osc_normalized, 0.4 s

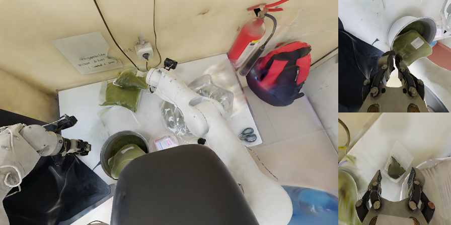R 608 -132 34, 32 -29 -90, -64 -77 2, 75. L 309 306 222, -10 -31 -95, -3 -95 31, 0. Camera 175 -18 951, 27 -7 -96, -25 -97 0

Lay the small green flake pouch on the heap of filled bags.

[-0.008, -0.009, -0.061, -0.005, -0.001, -0.015, -0.26, 0.000, 0.000, 0.000, 0.000, 0.000, 0.000, 1.00]
